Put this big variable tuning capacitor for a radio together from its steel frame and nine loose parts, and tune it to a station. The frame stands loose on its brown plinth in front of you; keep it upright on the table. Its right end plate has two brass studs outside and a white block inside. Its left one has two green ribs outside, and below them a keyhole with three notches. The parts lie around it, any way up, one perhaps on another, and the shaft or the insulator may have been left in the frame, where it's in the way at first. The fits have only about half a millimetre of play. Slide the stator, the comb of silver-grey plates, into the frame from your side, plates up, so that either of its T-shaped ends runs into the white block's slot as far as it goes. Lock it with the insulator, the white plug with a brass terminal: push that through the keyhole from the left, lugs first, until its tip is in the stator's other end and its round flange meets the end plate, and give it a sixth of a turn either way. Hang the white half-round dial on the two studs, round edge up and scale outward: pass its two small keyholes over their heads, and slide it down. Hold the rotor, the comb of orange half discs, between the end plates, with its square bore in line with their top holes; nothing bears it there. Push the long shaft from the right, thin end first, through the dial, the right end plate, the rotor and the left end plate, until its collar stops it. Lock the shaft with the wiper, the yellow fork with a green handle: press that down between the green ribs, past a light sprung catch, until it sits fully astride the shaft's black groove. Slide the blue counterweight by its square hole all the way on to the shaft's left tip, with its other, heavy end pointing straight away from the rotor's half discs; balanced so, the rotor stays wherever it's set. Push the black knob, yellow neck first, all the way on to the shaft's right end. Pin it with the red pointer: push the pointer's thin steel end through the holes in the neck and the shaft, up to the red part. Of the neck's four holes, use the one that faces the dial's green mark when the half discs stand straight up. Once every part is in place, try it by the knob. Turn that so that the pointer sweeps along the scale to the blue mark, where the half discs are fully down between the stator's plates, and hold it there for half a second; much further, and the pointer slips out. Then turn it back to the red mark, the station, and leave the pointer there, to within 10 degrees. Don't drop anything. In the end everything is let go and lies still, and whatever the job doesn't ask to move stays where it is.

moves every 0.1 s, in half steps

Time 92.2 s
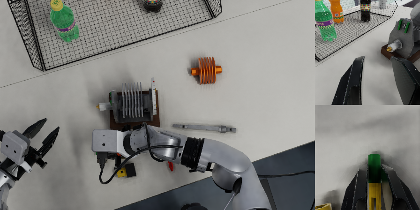C572 R465728295431572499498500600014e536685278 L442699306554519582584501445031e428676226

R490496496
R492496497
R492496497
R491496494
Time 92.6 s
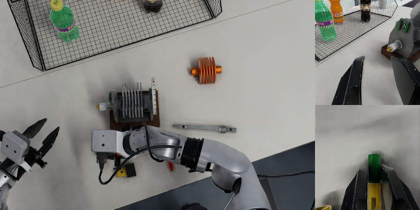C572 R464728294430572499498500600014e536685278 L442699306554519582584501445031e428676226

R493496495
R494496497
R498496500
R498496502
R498496500
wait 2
R498498500500500500516
R498498500500500500516
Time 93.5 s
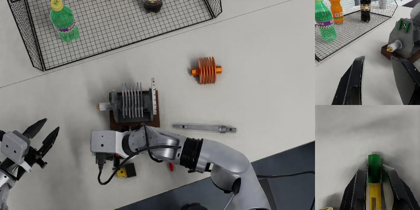C572 R464728294430571498498500600015e535685278 L442699306554519582584501445031e428676226

R500498500500500500513
hold
hold
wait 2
R512488500
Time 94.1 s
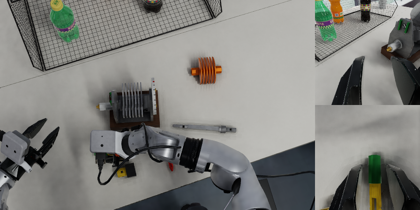C572 R463728294430571498498500600028e535685278 L442699306554519582584501445031e428676226

R524476500
R530470503500506502500
R528472500501510504500
R530474501501518504500
